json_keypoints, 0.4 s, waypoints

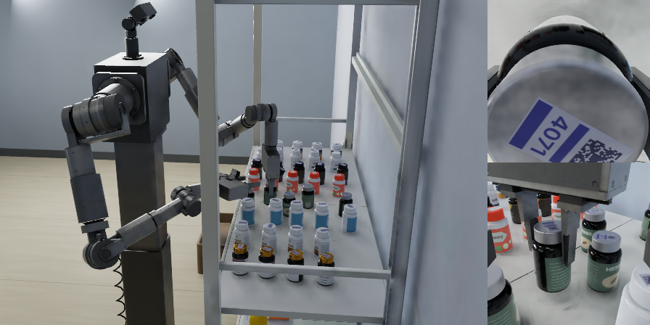R 399 -31 156, 68 73 -11, 73 -68 0, 69. L 466 74 86, -1 0 -100, 21 -98 0, 48. Camera 558 -1776 867, -10 93 -34, 99 10 0
{"right": {"points": [318.2, -118.2, 169.6, 367.0, -0.7, 156.4, 431.9, -61.1, 156.0]}, "left": {"points": [466.6, 74.6, 205.8, 472.9, 40.9, 85.9, 458.8, 107.5, 85.7]}}

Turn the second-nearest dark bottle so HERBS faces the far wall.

{"right": {"points": [318.2, -118.1, 169.7, 367.5, -1.1, 156.5, 431.4, -60.6, 156.1]}, "left": {"points": [463.3, 77.4, 187.9, 467.0, 50.2, 67.9, 456.1, 104.3, 67.9]}}
